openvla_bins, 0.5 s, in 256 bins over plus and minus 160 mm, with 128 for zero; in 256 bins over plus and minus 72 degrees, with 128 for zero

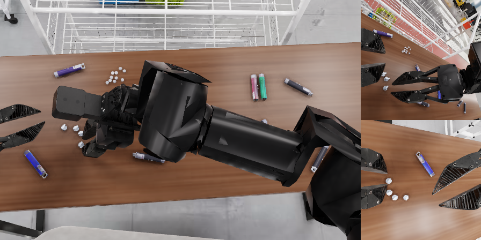R -198 48 848, -56 30 77, -2 -94 35, 20. L -281 -3 789, 67 -31 68, 33 94 10, 18. Camera 901, 5 -34 -94

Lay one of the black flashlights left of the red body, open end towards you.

177 129 119 118 139 127 72 128 128 128 128 128 128 49
